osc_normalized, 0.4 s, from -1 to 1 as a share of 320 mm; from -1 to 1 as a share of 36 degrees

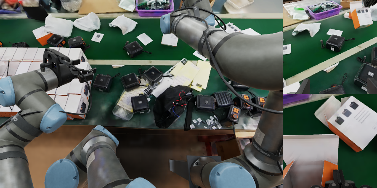R 802 -206 119, 37 -1 -93, -19 -98 -6, 2. L 437 262 233, 71 -41 -58, -50 -87 0, 87. Camera 76 8 752, 40 2 -92, 2 -100 -2

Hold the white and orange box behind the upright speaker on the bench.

[-0.013, 0.019, 0.068, -0.054, -0.346, 0.200, 1.00, 0.000, 0.000, 0.000, 0.000, 0.000, 0.000, -1.00]
